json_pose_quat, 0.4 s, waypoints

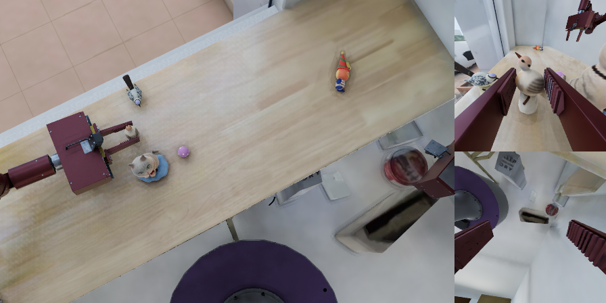R 317 -417 82, 0 1 -100, 63 -78 -1, 92. L 489 228 63, 29 -95 -14, -95 -30 2, 32. Camera 224 45 1044, 19 -3 -98, -13 -99 0
{"right": {"position": [0.317, -0.417, 0.082], "rotation": [0.003, -0.942, -0.335, 0.000], "gripper": 0.092}, "left": {"position": [0.489, 0.228, 0.063], "rotation": [0.395, 0.612, -0.441, 0.524], "gripper": 0.032}}

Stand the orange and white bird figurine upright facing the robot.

{"left": {"position": [0.490, 0.227, 0.052], "rotation": [0.396, 0.611, -0.441, 0.525], "gripper": 0.020}}
